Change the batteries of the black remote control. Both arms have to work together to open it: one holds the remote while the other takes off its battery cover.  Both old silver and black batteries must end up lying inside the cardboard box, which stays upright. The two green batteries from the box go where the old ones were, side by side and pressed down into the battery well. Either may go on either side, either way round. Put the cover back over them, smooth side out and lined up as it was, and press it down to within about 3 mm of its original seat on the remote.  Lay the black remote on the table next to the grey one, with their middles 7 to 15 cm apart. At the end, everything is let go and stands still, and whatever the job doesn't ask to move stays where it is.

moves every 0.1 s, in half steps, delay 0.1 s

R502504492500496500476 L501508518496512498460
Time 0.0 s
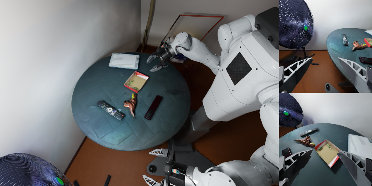C556 R519648404421557479475501597079e640636393 L511649258423556529534499594079e634636256

R501508484500494500477 L502516536490526496460
R505516472498490500488 L504522548488532495472
R504520464498488500500 L505524552488534495491
R508526454498484500500 L505524554488536495500
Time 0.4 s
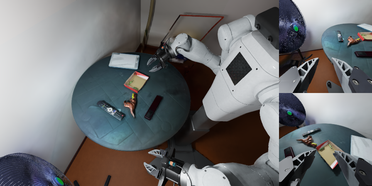C556 R519650399421556474469500595056e641636393 L512652267431561540553504585038e632633248

R507528448498480500500 L503524554486536495500
R509534445498480500500 L503522554486536497500
R509532443498480500500 L505522554488538497500
R509534441498480498500 L505524552488536495500
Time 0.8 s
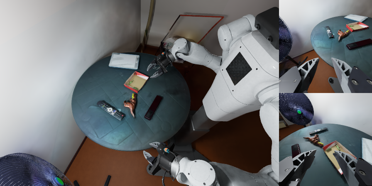C556 R520655388425554463456501590056e642635393 L513657278445567550574510567037e625630237

R509532443500478500500 L503524552486536495500
R509532441498478500500 L503522554486536495500
R509532443498480500500 L503520552486536497500
R509532443498480500500 L503520552488536497500
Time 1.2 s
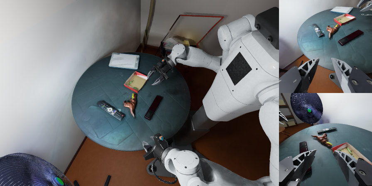C556 R521661376431553451443501582056e642634394 L514662288461574555588513545037e613627230

R509530441498478500500 L503522552488536495500
R507530442500478500500 L503522552486536495500
R505528444500478502500 L503522552486536497500
R505528442498478502500 L503522552486536497500
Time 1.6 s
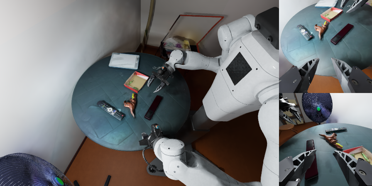C556 R523667365439552441431500572056e641635396 L515666299479581555597512520037e598626228

R505530444498480500500 L503522552486536497500
R505528444498480500500 L501518554488536497500
R507528444498478502500 L503520554488536495500e415484518
R505526448500480502500 L501520552488536495500e415478520
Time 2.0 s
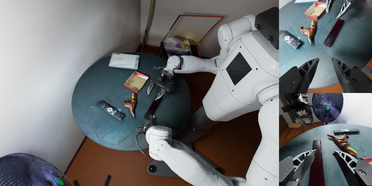C556 R524673353447551432421500561056e637636397 L516671309495586551599510493037e583625231

R506524452500482500500 L500522548486538497500
R504518460498484502500 L500522550486536497500
R502516468500488502500 L503520552486536495500
R501512480500492500500 L502518550488534497500e424472544
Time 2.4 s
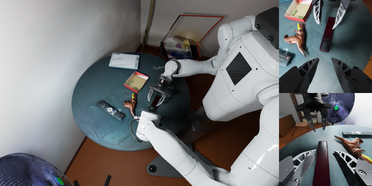C556 R525677345454550426415500553056e633638397 L516676319511591541594504466037e568622239

R501506486 L500518548488532497500e428464542
R502504492500496500500 L497516526490522498500
R502504492 L499508516494512498500
R500502496 L500504504496506500500e484484503
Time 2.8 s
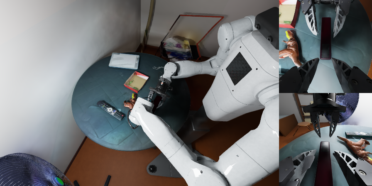C556 R525678343456550425413500550056e632638397 L517678326519592533587500451037e557618245

Le490486496
L498502496
hold
hold
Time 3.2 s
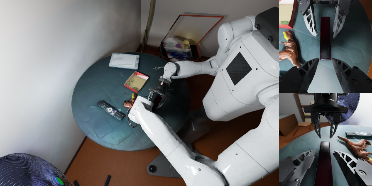C556 R525678342457550425413500550056e631638397 L517678327519593532586500450037e556617246

R498504496500500500460 L500506500
R496508492500498500460 L500510500500498500500
R493508488500498500460 L502514502
R491508488500500500477 L504518502e490482490
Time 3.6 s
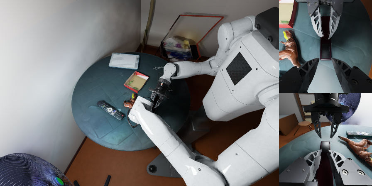C556 R525679341458550425413500549006e630639397 L516680326518593533587500451037e556616245

R491508488500500500494 L504516502e485476489
R493508488 L498514494
R494506490 L500510498
R494506490 L500510500
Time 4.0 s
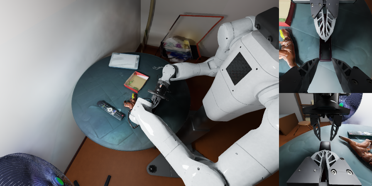C556 R524681339458550425413500549000e629639396 L517682327518593532587500451037e554614244

R496504494 L502506502e492484494
R498506496 L502506502e490482494
R498508496 L498504496
R496510496 L500504498
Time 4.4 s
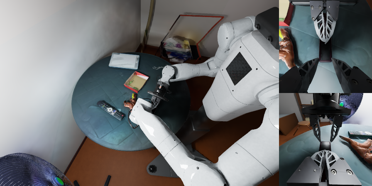C556 R523683339458550425413500549000e628640396 L517683327519593532587500450037e553612244

R496508496
R498506498
Le496490496
Le496490496
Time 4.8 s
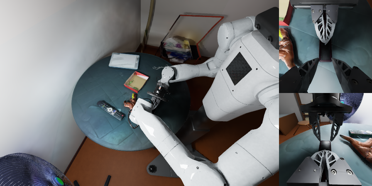C556 R523684338458550425413500549000e628640395 L517684327519593533587500451037e553612244

hold
hold
hold
hold
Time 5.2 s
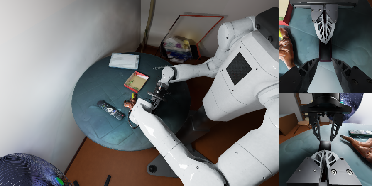C556 R523684338458550425413500549000e628640395 L517684327518593532587500451037e553611244

R500504498 L502504502
R500510498 L502508502
R502512500 L502508502
R502512504 L502506502
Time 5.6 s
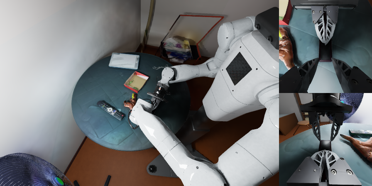C556 R523685338457550424413499549000e628640395 L517685327518593532587500451037e553611244

R502512504 L500504502
R504514506 L502504504e492488498
R506518508 L502504504e492486496
R508520510 L500504496
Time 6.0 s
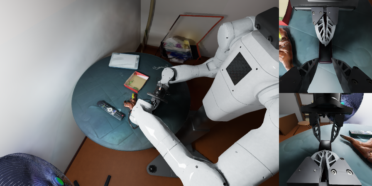C556 R523685338457548424412498548000e628640395 L517685328519593533587500450037e552611244

R508522510 L500504496
R508520510 L500504496
R508520510 L500504498
R508520510 L500504498
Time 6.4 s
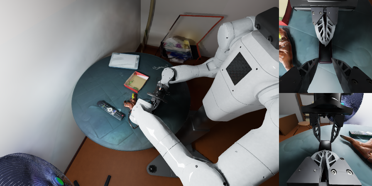C556 R523685338457548423412498548000e628640395 L517685328519593533587500450037e552610244

R508520510 L500504498
R508520510 L500504498
R508520510 L500504498
R508520510 L500504498
R508520510 L500504498
R511524512 L500504498
R513528513 L502504498
R513530513502502494500 L502504496
R513530513504502494500 L502504498500498500491
R513528513504502494500 L502504498500498500491
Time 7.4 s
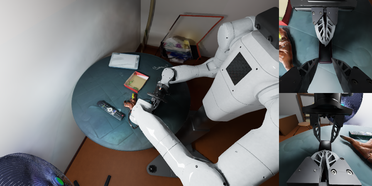C556 R523685338457546423412498548000e628640395 L517685327519593533587500451034e552610244

R513528513504502492500 L500504498500498500495
R513528513506502492500 L500504498
R513528513506502492500 L500504498
R513528513506502492500 L500504498
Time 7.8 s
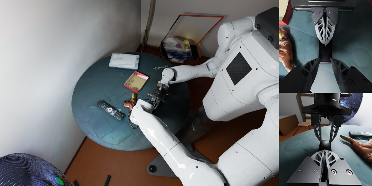C556 R523685338457546423412498548000e628640395 L517685327518592533587500451030e552610243

R513528513506502492500 L500504498498500500494
R513528513506502492500 L500504498498500500494
R513528513506502494500 L500504498
R513528513506502494500 L500504498
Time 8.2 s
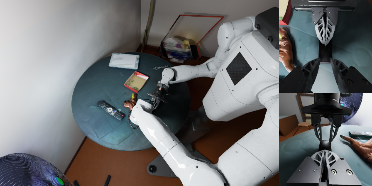C556 R523685338456546423412498548000e628640395 L517685327519592533587500451027e552610243

R513528513506502494500 L500504498
R513528513506502492500 L500504498500500500506
R513528513506502492500 L500504498
R513528513506502494500 L500504498
R513528513506502494500 L502504498
R513528513506502494500 L502504498
R513528513506502492500 L500504498
R513528513506502492500 L500504498
R513528513506502494500 L500504498
R506512508506500494500 L500504498
R502496502506500494500 L500504498
R504494506508500494540 L502504498
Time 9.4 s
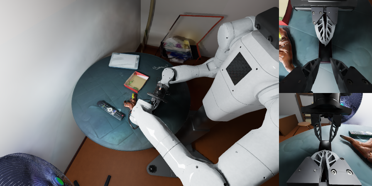C556 R523685338457549424413499549000e628640395 L517685327519592533587500451027e552610243

R507494512508500494540 L500504498
R509494514508500496540 L500504498
R509494516508500496527 L502504498
R511496515508500496513 L500504498
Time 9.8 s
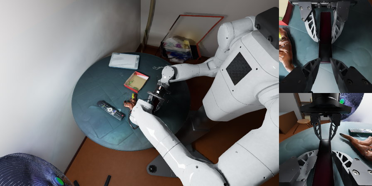C556 R524684340459555427413500549053e628640397 L517685327519592533587500451027e552610243

R511498517508500496500 L500504498
R513500515508498496500 L500504498
R511500515508498496500 L500504498
R517510529506500496500 L502504498
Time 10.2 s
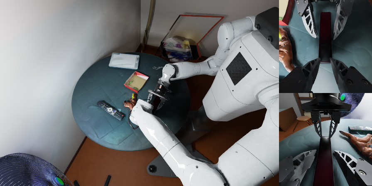C556 R526684343461560430413500549056e629638399 L517685327519592533587500451027e552610243

R524520543 L502504498
R522526535 L500504498
R517530523 L500504498
R509518512502500498479 L500504498
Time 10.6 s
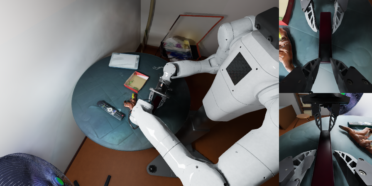C556 R529688349461560431413500549056e631637401 L517685327519592533587500451027e552610243

R504508508502500498479 L500504498
R502502504502500500489 L502504498
R502502504502500500490 L502504498
R500502504502500500490 L500504498
R500502504502500500490 L500504498
R502504504 L502504498
R502506504 L502504498
R502506504 L500504498
R502506504 L500504498
R502506504 L502504498
R502504504 L502504498
R502504504 L500504498
R502506504 L500504498
R502504504 L502504498
R502504504 L502504498
R502504504 L500500498
R502504504 L500496498
R502504504 L500494500
R502504504 L500492500
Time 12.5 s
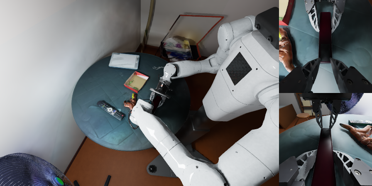C556 R529689349461561431413499548047e632637401 L517685327518592533587500451027e552610243

R502504504 L500484500
R502506504 L500476500
R502506504 L498482500e492484496
R502504504 L498490502e492488498
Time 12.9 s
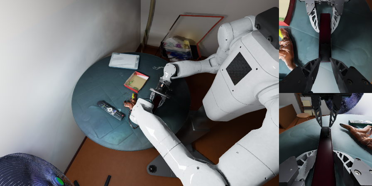C556 R529689349461561431413499548047e632637401 L517682327519592533587500451027e551609243

R502504504
R502504504
R502504504 L500498504
R502504504 L500498504
R502504504
R502504504
R502504504 L520498491
R502504504 L539498482
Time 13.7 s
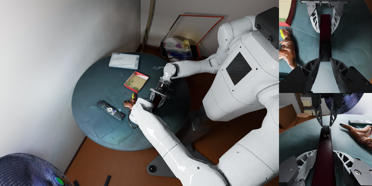C556 R529689349461561431413499548047e632637401 L518681327518593533587501451027e552607240

R502504504 L562502467
R502504504 L576502460
R502504502 L557522469
R502504502 L531542484
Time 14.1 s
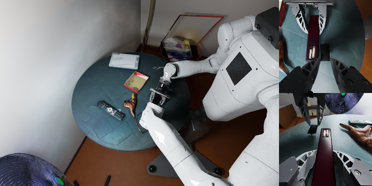C556 R529689349461561431413499548047e632637401 L530683320518593533587501451027e558607233

R502504504 L514536493
R502504504 L506524496
R502504502 L500516498
R502504502 L502514500
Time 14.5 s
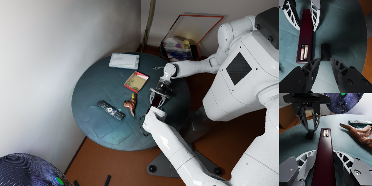C556 R529689349461561431413499548047e632637401 L531688319518593533587500451027e560609232

R502504504 L502508500498500500514
R502504504 L500504500500500500513
R502504502 L500502500500500500508
R502504502
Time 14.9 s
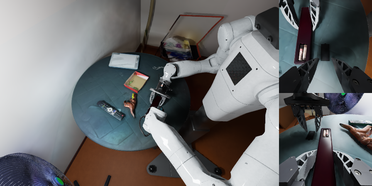C556 R529689349461561431413499548047e632637401 L532689319518593533587500451039e559609232

R502504504
R502504504
R502504502
R502504502
R502504504
R502504504
R502504502
R502504502
R502504504
R502504502
R502504502 L500474500500510502500
R502504504 L498450500498518504500
R502504502 L490456504498528508523
R502504502 L488476507498534510523
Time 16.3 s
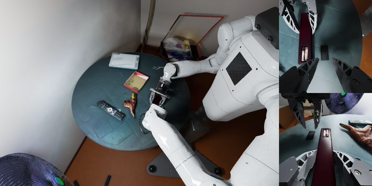C556 R529689349461561431413499548047e632637401 L531683319520594530581502441050e557607233

R502504504 L492488508496536510513
R502504502 L492492506496536510500
R502504502 L490494508498536510500
R502504504 L488496509496536510500
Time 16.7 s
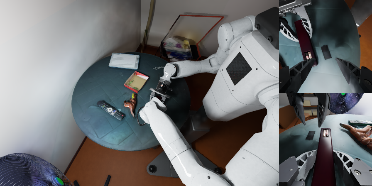C556 R529689349461561431413499548047e632637401 L530681321520595523562506421063e552604237

R502504502 L488496509496536510500e469474524
R502504502 L488494509496536510500e471470521
R502504502 L486494505496536510500
R502504502 L488496507496536508500
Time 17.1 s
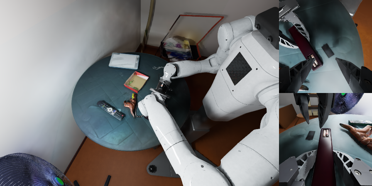C556 R529689349461561431413499548047e632637401 L527680323518597516538508408063e547600242

R502504504 L488496507496536508500
R502504504 L488496509496536510500
R502504502 L488496509496534510500e477468521
R502504502 L490496508496536510500e475462521
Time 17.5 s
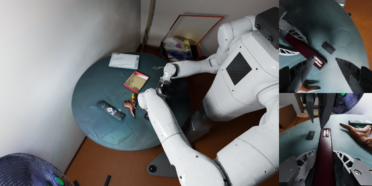C556 R529689349461561431413499548047e632637401 L526680325515598510512508401063e544597247

R502504502 L486494505496536510500
R502504502 L488494507496536510500
R502504502 L488494509496536510500
R502504502 L490496510498536510500
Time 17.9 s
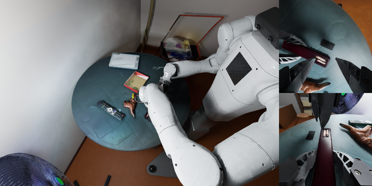C556 R529689349461561431413499548047e632637401 L523678327509600504484505401063e540592251

R502504502 L488496509498536510500e485472519
R502504502 L490496508496536508500e485470521
R502504502 L488494507494536510500
R502504502 L490496508496534510500
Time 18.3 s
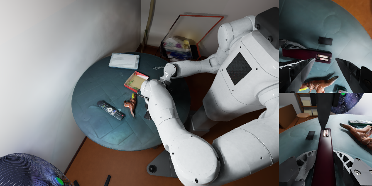C556 R529689349461561431413499548047e632637401 L521678329502600500459501409063e538589254

R502504502 L494496504498518504500
R502504502
R502504502
R502504502
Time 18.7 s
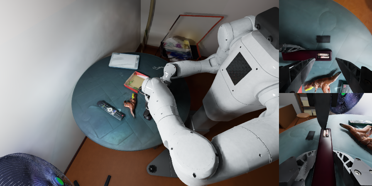C556 R529689349461561431413499548047e632637401 L520677329500600499452500412063e537589256

R502504502
R502504502
R502504502
R502504502
R502504502 L502514500
R502504502 L502524500
R502504502 L504526500
R502504502 L502522500
R502504502 L500516500
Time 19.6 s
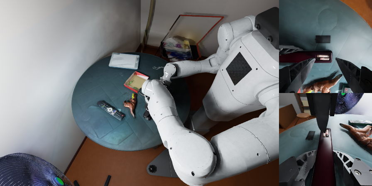C556 R529689349461561431413499548047e632637401 L520681329500600500451500413063e537590257

R502504502 L502514500
R502504502 L502512500
R502504502 L502512500
R502504502 L500512500
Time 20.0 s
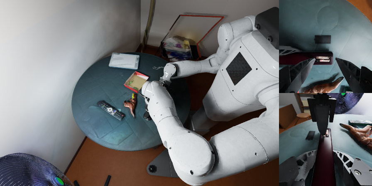C556 R529689349461561431413499548047e632637401 L520684329500600499452500413063e538592257

R502504502 L500512500
R502504502 L502508500
R502504502 L502504500
R502504502
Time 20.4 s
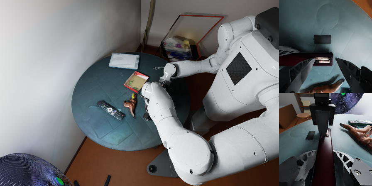C556 R529689349461561431413499548047e632637401 L520685329500600499452500412063e538592257

R502504502
R502504502
R502504502
R502504502
R502504502
R502504502 L500502500
R502504502 L500504500
R502504502
R502504502 L500502500
R502504502 L500502500
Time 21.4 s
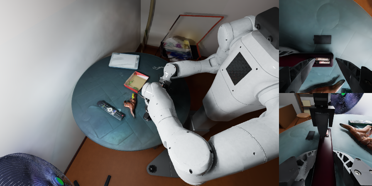C556 R529689349461561431413499548047e632637401 L520686329500600499452500413063e538593257

R502504502 L500504500
R502504502 L500504500
R502504502 L500504500
R502504502
R502504502
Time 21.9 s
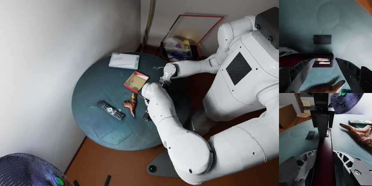C556 R529689349461561431413499548047e632637401 L520687329500600499452500412063e538593258

R502504502
R502504502
R502504502
R502504502
R502504502
R502504502
R502504502 L502500504500500500481
R502504502 L504500506500500500481
R502504502 L502500504500500500488
R502504502 L502500502500500500488
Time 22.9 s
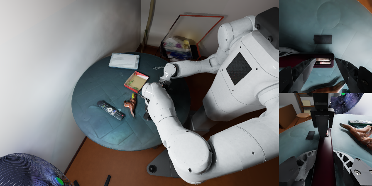C556 R529689349461561431413499549047e632637401 L520687330500600499451500413057e538593257

R502504502 L502498502512500495488
R502504502 L502496502521500489490
R504504502 L502494500523498485490
R504504502 L502494498523498487490
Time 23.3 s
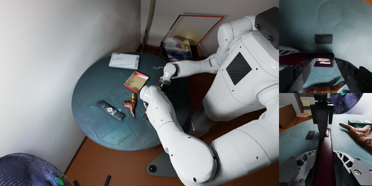C556 R529689350461561431413499549047e632637401 L520686330506599511452512413057e540594252

R504504500 L502494498523498487490
R504506500 L502494498523498485490
R504504500 L502496498514498491490
R502504500 Le500492496
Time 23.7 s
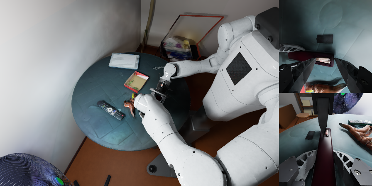C556 R529689350461561431413499549047e632637401 L520685330514596525454529416056e543595246

R502504500 Le496490500
R504504500
R504504500
R502504500
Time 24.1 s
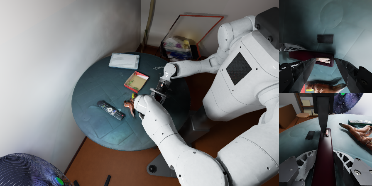C556 R529689350461561431413499549047e632637401 L520685330513596526454529416056e543594246

R502504500
R502504500
R502504500 L502500500500502500514
R502504500 L502500500500502500508
R502504500
R502504500
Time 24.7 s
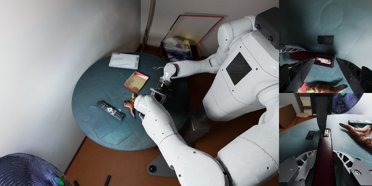C556 R529689350461561431413499549047e632637401 L521685330514596525454529416063e543594246

R502504500
R502504500
R502504500
R502504500 L496496502492500504500
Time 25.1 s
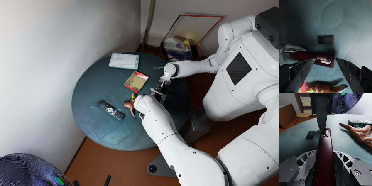C556 R529689350461561431413499549047e632637401 L521685330514596525454529416063e542593247

R502504500 L494490502484500507500
R502504500 L492490506479500511500
R502504500 L490496504475500515500
R502504500 L494498504475502515500
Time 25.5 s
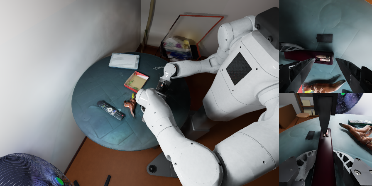C556 R529689350461561431413499549047e632637401 L519684330506599511453513413063e539591252

R502504500 L494500504475502515500
R502504500 L496504502486500509500
R502504500 L498510500
R502504500 L496512496
